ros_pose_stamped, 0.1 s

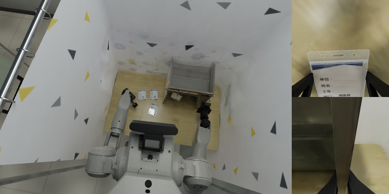R 514 -424 186, 94 -6 -34, -6 -100 0, 12. L 509 212 12, -1 0 -100, -76 65 1, 74. Camera 50 27 1564, 32 2 -95, 10 -99 1
right_pose: {position: {x: 0.5136, y: -0.4237, z: 0.1865}, orientation: {x: 0.818, y: -0.025, z: 0.575, w: 0.017}}
right_gripper: {position: 0.0120}
left_pose: {position: {x: 0.5093, y: 0.2119, z: 0.0123}, orientation: {x: 0.421, y: -0.907, z: -0.005, w: 0.006}}
left_gripper: {position: 0.0742}

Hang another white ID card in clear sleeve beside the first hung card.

right_pose: {position: {x: 0.5136, y: -0.4237, z: 0.1864}, orientation: {x: 0.818, y: -0.026, z: 0.575, w: 0.018}}
right_gripper: {position: 0.0000}
left_pose: {position: {x: 0.5074, y: 0.2128, z: 0.0092}, orientation: {x: 0.422, y: -0.906, z: -0.009, w: 0.010}}
left_gripper: {position: 0.0716}
